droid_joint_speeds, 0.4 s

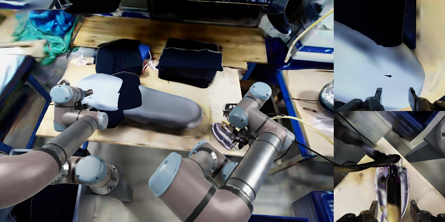R joints 50 -125 139 -104 -90 -81, 268 -357 158, 0 0 -100, -66 75 0, 55. L joints 88 -106 147 -165 -81 -19, 414 467 163, 56 14 -81, -33 94 -7, 46. Camera -182 -9 1041, 51 1 -86, 5 -100 2

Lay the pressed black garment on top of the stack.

[0.00, -0.01, -0.02, 0.03, 0.00, 0.00, 0.38, -0.01, 0.00, 0.00, 0.00, 0.01, -0.01, 0.48]
